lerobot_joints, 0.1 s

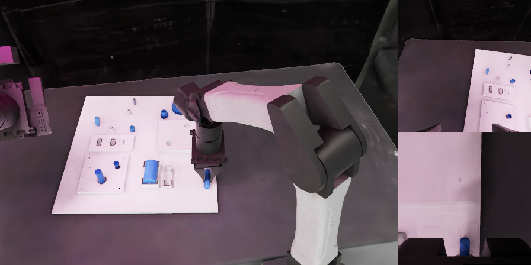R joints 25 106 72 -51 4 37, 278 -106 23, 9 -3 -100, -21 -98 1, 12. L joints -1 72 72 -42 -1 0, 336 244 220, 74 0 -67, -1 -100 -1, 74. Camera -124 0 706, 62 -13 -77, -20 -98 1
{"right_j1.pos": 24.6, "right_j2.pos": 106.2, "right_j3.pos": 71.6, "right_j4.pos": -51.2, "right_j5.pos": 3.7, "right_j6.pos": 36.5, "right_grip.pos": 16, "left_j1.pos": -1.1, "left_j2.pos": 72.3, "left_j3.pos": 71.6, "left_j4.pos": -41.5, "left_j5.pos": -0.7, "left_j6.pos": -0.1, "left_grip.pos": 100}

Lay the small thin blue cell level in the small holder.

{"right_j1.pos": 24.9, "right_j2.pos": 105.0, "right_j3.pos": 75.8, "right_j4.pos": -57.0, "right_j5.pos": 3.7, "right_j6.pos": 36.8, "right_grip.pos": 0, "left_j1.pos": -1.1, "left_j2.pos": 72.3, "left_j3.pos": 71.6, "left_j4.pos": -41.5, "left_j5.pos": -0.7, "left_j6.pos": -0.1, "left_grip.pos": 100}
